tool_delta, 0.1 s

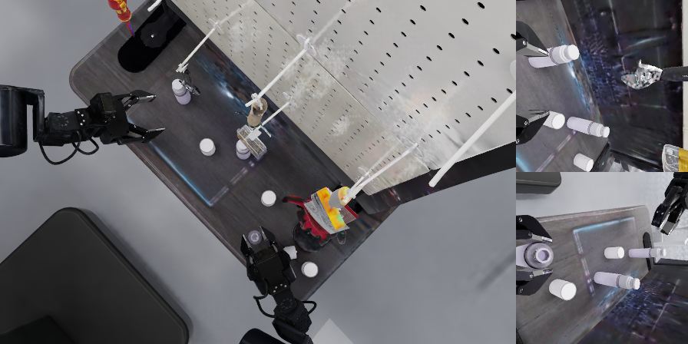R 9 1309 8, -34 62 71, 90 0 43, 32. L -202 1276 268, 83 50 25, 29 0 -96, 66. Camera 1401, 1 99 11, 100 -1 0

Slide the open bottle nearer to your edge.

R490504496499500501468 L503485504504500497499
